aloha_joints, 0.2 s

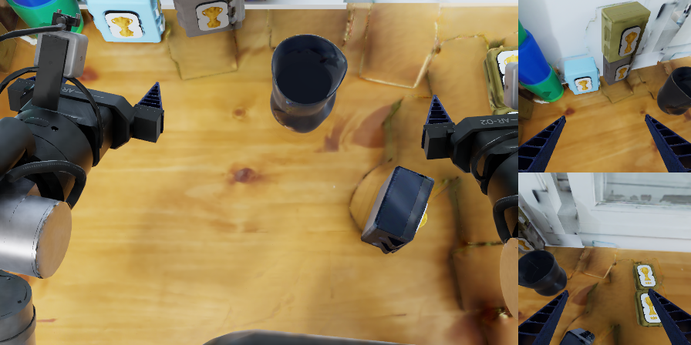R joints -12 -8 -6 -139 -14 87 -93, 444 -220 242, 82 11 -56, 16 -99 4, 103. L joints -9 8 7 -137 14 84 92, 439 209 222, 79 -14 -59, -15 -99 3, 103. Camera 144 13 926, 27 2 -96, 8 -100 0
[-0.154, 0.135, 0.116, -2.390, 0.250, 1.469, 1.601, 1.00, -0.204, -0.148, -0.107, -2.427, -0.236, 1.520, -1.624, 1.00]

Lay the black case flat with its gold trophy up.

[-0.154, 0.135, 0.116, -2.390, 0.250, 1.469, 1.601, 1.00, -0.233, -0.129, -0.177, -2.425, -0.319, 1.587, -1.561, 1.00]
